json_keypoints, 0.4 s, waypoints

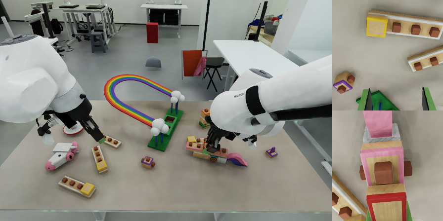R 380 -168 52, 5 25 -97, -97 24 1, 32. L 353 216 147, 17 -19 -97, 75 66 0, 53. Camera -69 1 584, 79 -2 -61, -1 -100 2
{"right": {"points": [373.9, -199.0, 167.9, 405.2, -174.7, 51.8, 354.9, -162.1, 52.4]}, "left": {"points": [332.6, 239.4, 262.9, 380.6, 240.4, 147.0, 325.5, 192.2, 146.9]}}

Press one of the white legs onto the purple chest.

{"right": {"points": [366.5, -202.6, 150.7, 378.5, -175.3, 33.9, 358.3, -170.4, 34.9]}, "left": {"points": [332.7, 239.3, 262.9, 380.5, 240.1, 146.9, 325.8, 192.2, 146.9]}}
